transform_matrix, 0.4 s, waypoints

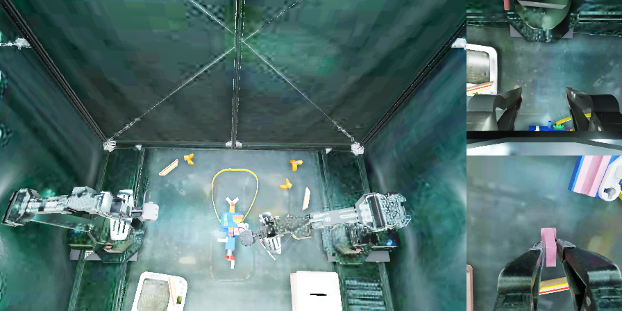R -15 -126 92, 1 13 -99, 97 23 4, 9. L 2 336 276, 1 -9 -100, 100 2 1, 51. Camera -226 20 1231, 44 -2 -90, 1 -100 2
right matrix: -0.234 0.972 0.012 -0.015 0.965 0.231 0.127 -0.126 0.120 0.041 -0.992 0.092; gripper: 0.009
left matrix: -0.015 1.000 0.013 0.002 0.996 0.016 -0.087 0.336 -0.087 0.012 -0.996 0.276; gripper: 0.051

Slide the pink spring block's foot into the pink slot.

right matrix: 0.079 0.997 0.027 0.001 0.979 -0.083 0.188 -0.115 0.190 0.012 -0.982 0.098; gripper: 0.000
left matrix: -0.018 1.000 0.008 0.002 0.996 0.019 -0.089 0.336 -0.089 0.007 -0.996 0.277; gripper: 0.052
